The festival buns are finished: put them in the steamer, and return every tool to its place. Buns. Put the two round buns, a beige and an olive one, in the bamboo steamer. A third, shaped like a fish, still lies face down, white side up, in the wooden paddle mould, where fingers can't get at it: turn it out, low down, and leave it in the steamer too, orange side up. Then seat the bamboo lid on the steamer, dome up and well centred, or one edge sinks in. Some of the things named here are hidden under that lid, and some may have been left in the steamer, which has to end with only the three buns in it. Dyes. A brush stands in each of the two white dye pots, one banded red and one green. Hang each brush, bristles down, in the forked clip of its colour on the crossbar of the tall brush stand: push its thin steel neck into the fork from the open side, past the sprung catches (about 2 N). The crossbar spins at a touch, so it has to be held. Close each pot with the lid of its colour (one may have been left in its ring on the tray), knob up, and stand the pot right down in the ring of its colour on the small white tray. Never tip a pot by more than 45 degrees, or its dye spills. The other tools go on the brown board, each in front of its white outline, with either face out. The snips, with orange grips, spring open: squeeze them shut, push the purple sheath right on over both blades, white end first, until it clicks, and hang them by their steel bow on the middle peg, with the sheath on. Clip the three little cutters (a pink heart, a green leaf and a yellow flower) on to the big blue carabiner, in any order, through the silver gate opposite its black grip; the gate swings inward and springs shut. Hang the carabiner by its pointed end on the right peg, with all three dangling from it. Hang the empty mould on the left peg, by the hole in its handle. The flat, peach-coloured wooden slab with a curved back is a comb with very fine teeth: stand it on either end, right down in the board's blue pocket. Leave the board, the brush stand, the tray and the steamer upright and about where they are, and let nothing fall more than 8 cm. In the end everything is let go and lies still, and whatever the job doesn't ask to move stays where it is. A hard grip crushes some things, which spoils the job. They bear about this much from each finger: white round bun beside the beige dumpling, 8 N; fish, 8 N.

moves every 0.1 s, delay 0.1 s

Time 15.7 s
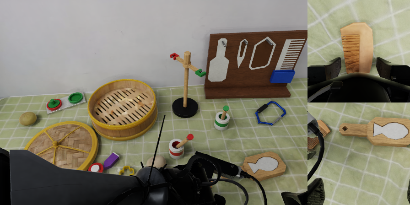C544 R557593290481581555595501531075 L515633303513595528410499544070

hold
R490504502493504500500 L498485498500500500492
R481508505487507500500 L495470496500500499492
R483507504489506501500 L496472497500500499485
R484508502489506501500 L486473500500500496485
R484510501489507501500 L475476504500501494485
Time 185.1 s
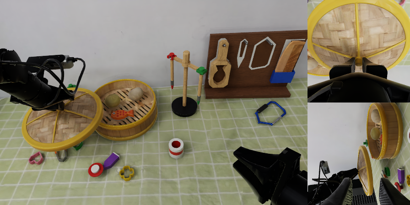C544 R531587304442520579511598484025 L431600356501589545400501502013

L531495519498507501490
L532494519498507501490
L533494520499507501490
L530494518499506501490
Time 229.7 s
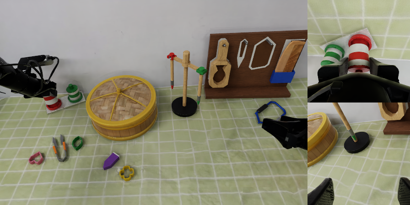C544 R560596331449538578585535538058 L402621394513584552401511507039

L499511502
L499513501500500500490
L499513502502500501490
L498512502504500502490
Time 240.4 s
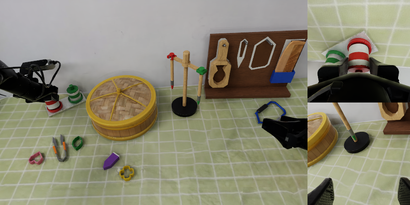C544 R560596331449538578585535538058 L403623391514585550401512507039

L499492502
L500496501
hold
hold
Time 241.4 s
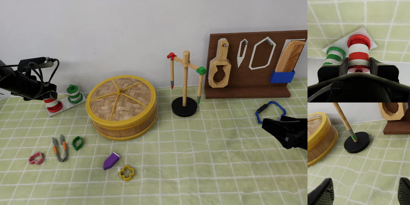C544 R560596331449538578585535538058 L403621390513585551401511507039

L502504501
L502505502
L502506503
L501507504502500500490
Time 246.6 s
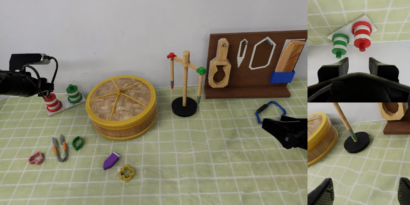C544 R560596331449538578585535538058 L406607387506571570400500509037

L542478493494503501500
L544492492494503501500
L529497494496502501500
L529497494496502501500
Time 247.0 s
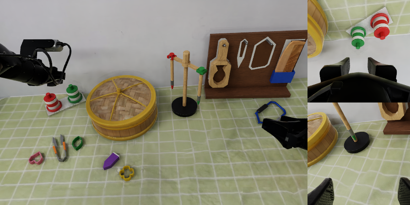C544 R560596331449538578585535538058 L419600385508575565401499513035

L532499493495502501500
L538500491494503502500
L529499494496503502500
L529497494496502502500
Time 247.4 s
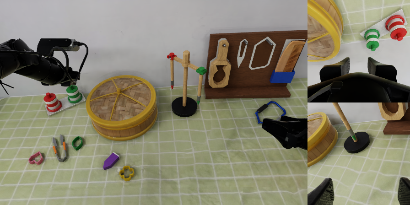C544 R560596331449538578585535538058 L430600383509579561401499516035

L532495494496502501500
L538495494495502501500
L529494496497502501500
L529496495497502502500
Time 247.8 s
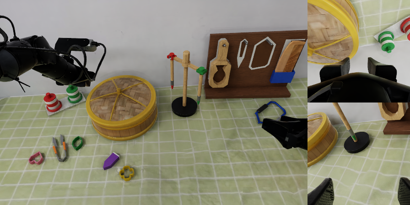C544 R560596331449538578585535538058 L442600381511582556402499519035

L531498494496502502500
L537500493494502502500
L528500495496502502500
L527504494495502502500
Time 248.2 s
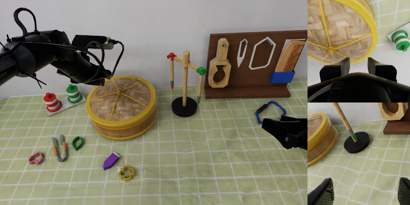C544 R560596331449538578585535538058 L453599379511584552403499523035

L525506494495502502500
L525506495495501502500
L524505495495501502500
L514503498497500502500
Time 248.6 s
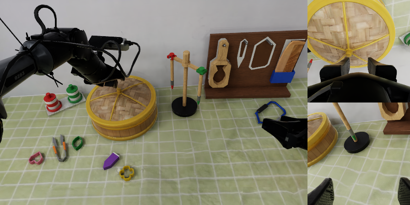C544 R560596331449538578585535538058 L462600376512587548403500525035

L508507500
L505510502499500502500
L505512503
L504511503499500501500
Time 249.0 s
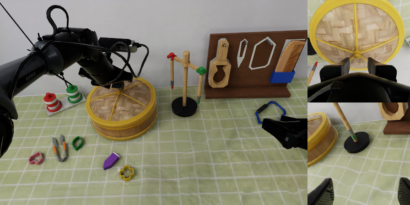C544 R560596331449538578585535538058 L466601376512588546403499526035

L503509504
L501508506
L501508507
L501508507
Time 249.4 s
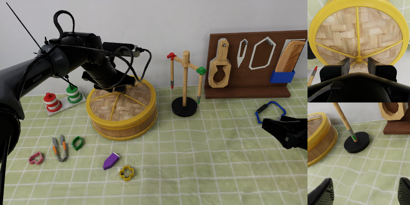C544 R560596331449538578585535538058 L467605375511589543403499526035

L500505506
L500503505
L500502504
L500502503
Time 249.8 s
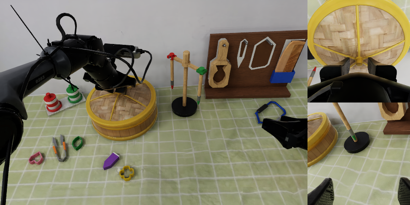C544 R560596331449538578585535538058 L467607376511589544403499526035

L500502503
L500501503
L499501502
hold
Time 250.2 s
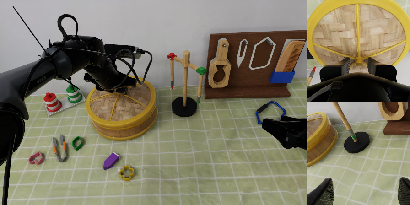C544 R560596331449538578585535538058 L467607377511589544403499526035

hold
hold
hold
L500499500500500500485
L500499500500500500485
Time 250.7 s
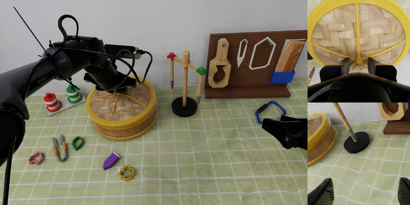C544 R560596331449538578585535538058 L467607377511589544403499526031

L500499500500500500492
hold
hold
hold
L500500500500500500480
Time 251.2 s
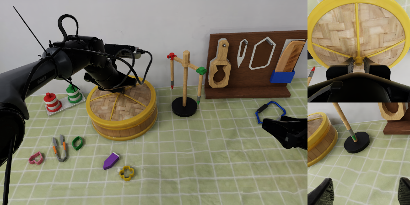C544 R560596331449538578585535538058 L467607377511589545403499526020

L500500500500500500480
L500500500500500500488
L500500500500500500488
L500500500500500500488
L500497501498500500490
L500495502496500500490
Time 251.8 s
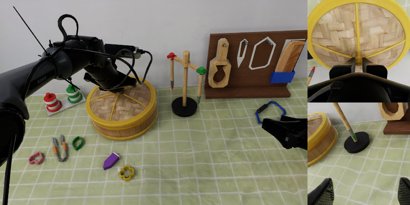C544 R560596331449538578585535538058 L467607377511589545403499526013

L500497501496500500490
L500500500
L500503499
L500505499
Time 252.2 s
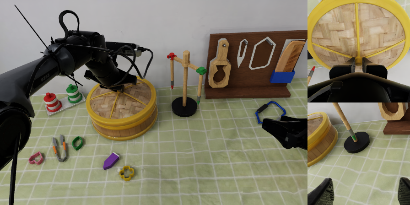C544 R560596331449538578585535538058 L467607378510590542403499526013

L500503499
L500502499
L500502499
L500502499
L501502499
L500502499
L500502499
L500502499
L500502499
L500502499
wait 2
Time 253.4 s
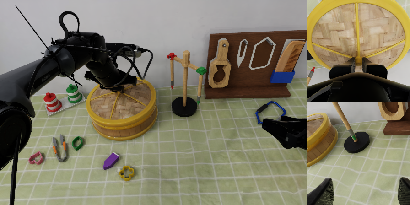C544 R560596331449538578585535538058 L467607378510590542403499526013

hold
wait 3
L501501499500500500522
L500501499500500501522
L500501499500501501517
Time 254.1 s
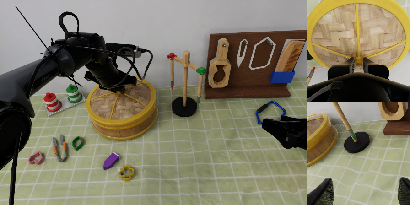C544 R560596331449538578585535538058 L467608378511590541403500526024

L500498501
L500497501
L500497501
L500497501
L499498501
L499498501
L500498501
L500498501
L500498501
L500498501
hold
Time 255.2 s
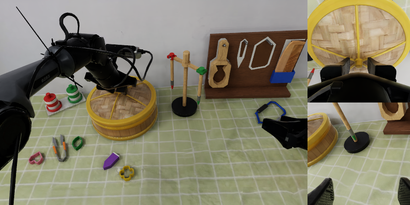C544 R560596331449538578585535538058 L467608377510590541403499526034

hold
hold
hold
L496487494499498500514
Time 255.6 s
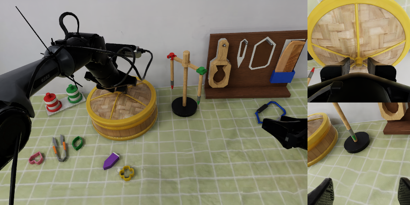C544 R560596331449538578585535538058 L467608378511590542403499526034

L493473489499497500514
L481473482498492499508
L471478478498486498500
L465489476496484498500
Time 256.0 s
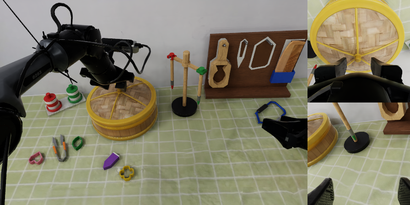C544 R560596331449538578585535538058 L465601374509591541403499523047

L461499474495482499500
L461503472494482499500
L463503473495482499500
L464507474495482499500
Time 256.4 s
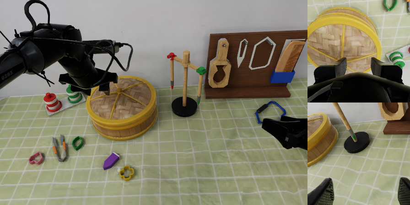C544 R560596331449538578585535538058 L453600367503592538400501505047

L464512474495482499500
L464515474495482499500
L465520476496483499500
L468523478497484499500
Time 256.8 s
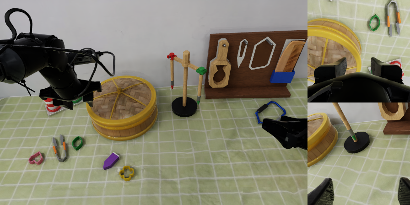C544 R560596331449538578585535538058 L442604358496595532401501486047

L469526479498485499500
L477519484499489499500
L478519485499489499500
L479519486499489499500
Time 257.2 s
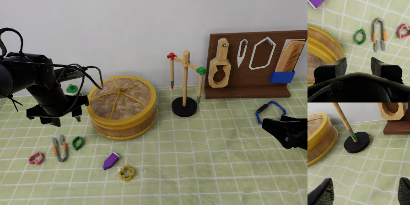C544 R560596331449538578585535538058 L433611351492596527404500472047

L479520485498489499500
L481518486499490500500
L485514489499492500500
L488512491499494500500
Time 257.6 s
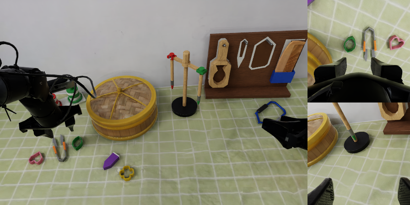C544 R560596331449538578585535538058 L427617347490597524407499463047

L490510493500495499500
L491509493500495499500
L492509494500495499500
L492508494499496499500
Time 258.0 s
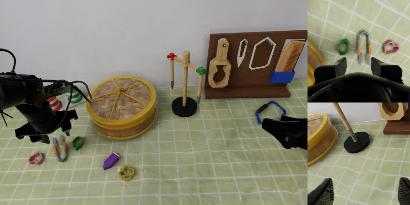C544 R560596331449538578585535538058 L424620345489597522409499459047

L493508494499496500500
L493509493499496500500
L494509494499496500500
L495507496
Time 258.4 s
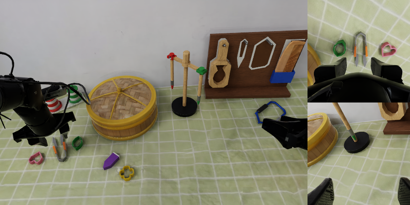C544 R560596331449538578585535538058 L422621344488597522410499456047

L497506497
L498506497
L498506497
L498506497
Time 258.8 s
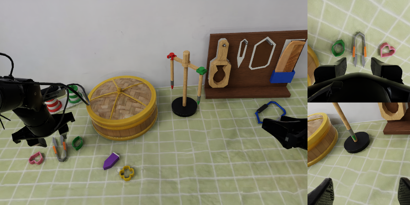C544 R560596331449538578585535538058 L422621344488597522411499455047

L498505497
L499503498
hold
hold
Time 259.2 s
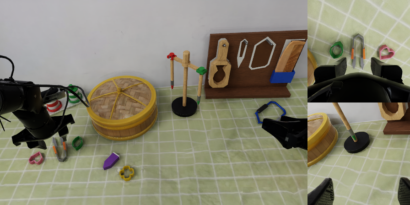C544 R560596331449538578585535538058 L421622343488597521411499454047

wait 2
L500508501
L499514502
L499517502
L499515502
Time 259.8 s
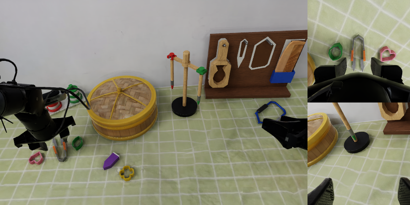C544 R560596331450538578585535538058 L421625343488597521411499454047

L499509502
L499507502
L500507502
L500509501
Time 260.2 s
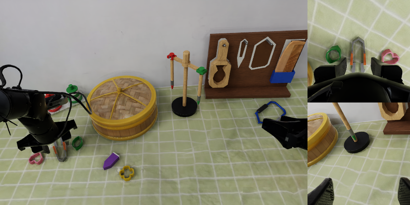C544 R560596331450538578585535538058 L421629344488597521411499454047

L500509501
L500509501
L500506501
L500503501
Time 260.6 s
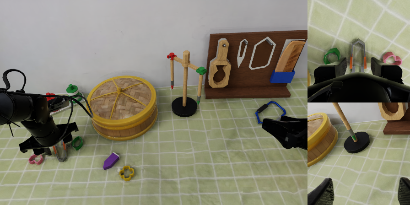C544 R560596331450538578585535538058 L421632344488597521411499454047

hold
hold
hold
L500500500500500500492
L500500500500500500492
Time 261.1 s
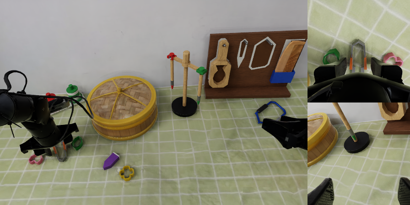C544 R560596331449538578585535538058 L421632344488597521411499454046

L500500500500500500495
hold
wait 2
L500500500500500500492
L500500500500500500492
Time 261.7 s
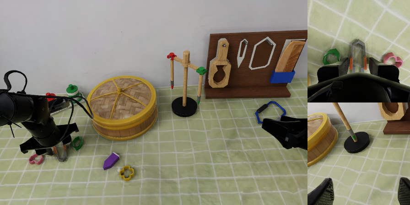C544 R560596331450538578585535538058 L421632344488597521411499454038

L500500500500500500485
L500500500500500500485
L500500500500500500485
L500500500500500500486
